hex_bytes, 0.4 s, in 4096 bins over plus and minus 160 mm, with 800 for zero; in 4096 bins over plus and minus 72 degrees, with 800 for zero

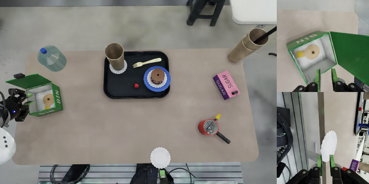R 100 845 -169, -1 56 83, -1 -83 56, 20. L -475 714 154, -1 87 50, -1 -50 87, 26. Camera 875, -1 97 25, 100 1 0

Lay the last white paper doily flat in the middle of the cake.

7FD79695E800800800C69800800800800800800B4D
